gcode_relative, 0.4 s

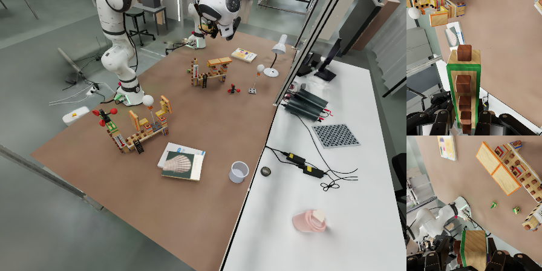R 436 -123 449, -45 65 -61, -6 -70 -71, 58. L 402 -118 450, 45 -66 -60, 6 69 -72, 32. Camera 865 -1173 860, -23 55 -80, 89 46 6

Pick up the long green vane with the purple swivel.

T1 G91 G1 X7.5 Y-11.9 Z10.5 A-0.4 B0.0 C-0.2 S58.1
T2 G91 G1 X-22.8 Y65.9 Z-7.5 A0.0 B0.0 C0.0 S0.3
